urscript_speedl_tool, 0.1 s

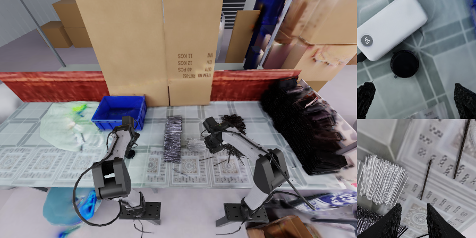R 177 769 414, -5 99 13, 41 14 -90, 33. L -316 761 441, -30 93 23, 38 -10 92, 94. Camera 877, -1 76 65, 100 2 0

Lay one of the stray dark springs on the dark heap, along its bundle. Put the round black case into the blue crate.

speedl(in_tool([-0.005, -0.008, 0.075, 0.03, 0.03, 0.18]), a=5) # right
rq_move(168) # right
speedl(in_tool([-0.007, -0.008, 0.074, 0.01, 0.02, -0.18]), a=5) # left
rq_move(0) # left
